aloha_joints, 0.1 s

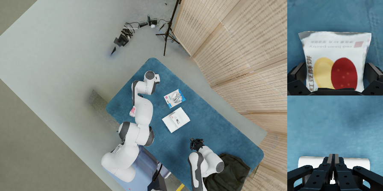R joints -1 19 23 -123 25 146 48, 547 8 139, 2 38 -93, -100 6 1, 2. L joints 20 47 16 -93 -17 137 24, 572 626 8, 0 -1 -100, -44 -90 1, 85. Camera 394 453 1385, 5 8 -100, 79 -61 -1
[0.342, 0.825, 0.274, -1.617, -0.299, 2.393, 0.426, 1.00, -0.020, 0.326, 0.393, -2.142, 0.428, 2.550, 0.844, 0.02]

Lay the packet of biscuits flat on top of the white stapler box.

[0.344, 0.836, 0.272, -1.613, -0.301, 2.399, 0.427, 0.75, -0.020, 0.326, 0.393, -2.142, 0.428, 2.550, 0.844, 0.00]
